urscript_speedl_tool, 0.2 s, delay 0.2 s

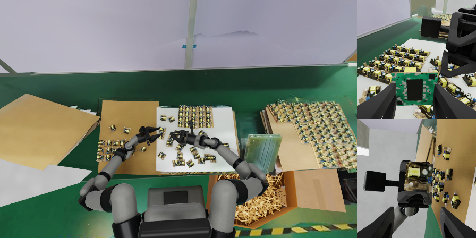R -24 1041 361, -96 5 26, 8 99 9, 46. L -97 1050 385, 93 0 36, 36 1 -93, 35. Camera 1163, 1 91 40, 100 -1 0

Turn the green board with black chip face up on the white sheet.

speedl(in_tool([0.008, 0.006, 0.017, 0.06, 0.14, 0.13]), a=5) # right
rq_move(119) # right
speedl(in_tool([0.000, 0.000, 0.000, 0.02, 0.00, 0.00]), a=5) # left
rq_move(255) # left
